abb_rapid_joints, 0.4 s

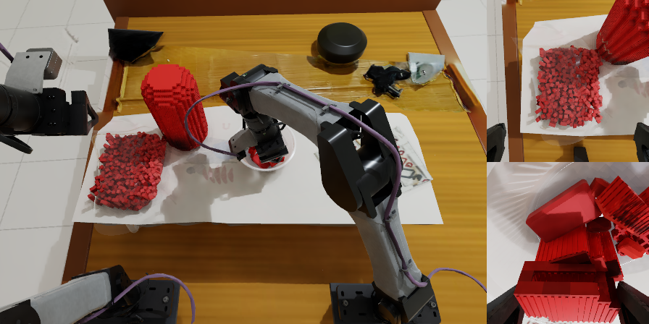R joints 38 134 112 -76 14 -66, 357 -49 58, 4 -27 -96, 97 25 -3, 63. L joints 14 75 91 -78 6 11, 277 326 308, 47 1 -88, 2 -100 0, 90. Camera -1 0 700, 44 4 -89, 2 -100 -4
T_ROB_R: MoveAbsJ [37.9,134.5,112.0,-75.7,14.0,-65.7], vmax, fine, tool0;
T_ROB_R: g_MoveTo 63.4;
T_ROB_L: MoveAbsJ [13.7,74.6,90.5,-78.3,5.9,10.9], vmax, fine, tool0;
T_ROB_L: g_MoveTo 89.6;

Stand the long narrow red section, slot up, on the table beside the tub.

T_ROB_R: MoveAbsJ [37.6,133.0,116.1,-81.7,14.4,-65.4], vmax, fine, tool0;
T_ROB_R: g_MoveTo 57.1;
